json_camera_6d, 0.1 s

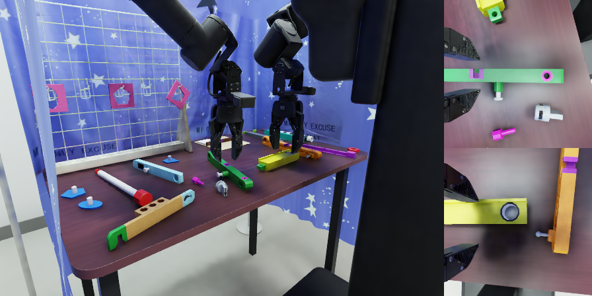R 207 6 804, 1 96 27, 66 20 -73, 64. L 14 28 748, 0 96 27, -92 11 -39, 45. Camera 281, -1 -96 -27
{"right": {"position": [0.207, 0.006, 0.804], "rotation": [0.753, -0.188, 0.630, 0.657, 0.200, -0.726], "gripper": 0.064}, "left": {"position": [0.014, 0.028, 0.748], "rotation": [0.401, 0.244, -0.883, -0.916, 0.112, -0.385], "gripper": 0.045}}

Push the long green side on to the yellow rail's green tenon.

{"right": {"position": [0.207, 0.006, 0.806], "rotation": [0.754, -0.188, 0.629, 0.656, 0.199, -0.728], "gripper": 0.063}, "left": {"position": [0.014, 0.028, 0.748], "rotation": [0.402, 0.244, -0.882, -0.916, 0.112, -0.386], "gripper": 0.044}}
